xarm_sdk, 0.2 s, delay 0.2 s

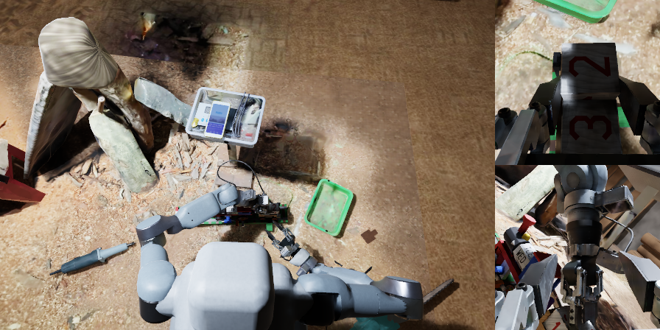R 281 -125 289, 70 71 1, 54 -54 64, 57. L 402 -145 155, 0 -72 -69, -100 -3 3, 45. Camera 25 -30 1568, 40 1 -92, 3 -100 0
right.set_servo_cartesian([280.7, -125.1, 289.3, 89.0, -50.3, 136.4])
right.set_gripper_position(477)
left.set_servo_cartesian([402.0, -144.7, 155.4, 177.9, -46.2, -86.7])
left.set_gripper_position(377)

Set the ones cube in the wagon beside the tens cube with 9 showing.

right.set_servo_cartesian([280.7, -125.1, 289.3, 89.2, -50.2, 136.2])
right.set_gripper_position(483)
left.set_servo_cartesian([402.9, -142.8, 148.5, 177.7, -45.7, -86.5])
left.set_gripper_position(0)
